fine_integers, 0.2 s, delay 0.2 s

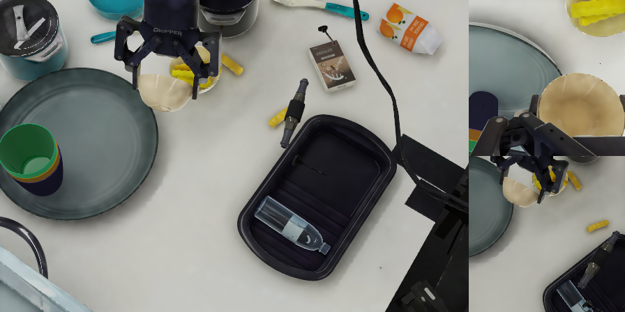R 657 22 99, -17 47 -87, -93 -37 -3, 83. Camera 301 405 1048, 21 -34 -92, -85 -53 0
65740,2157,9908,-22969,15431,5937,8291

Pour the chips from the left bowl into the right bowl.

59498,6551,10197,-26289,16122,1265,4311
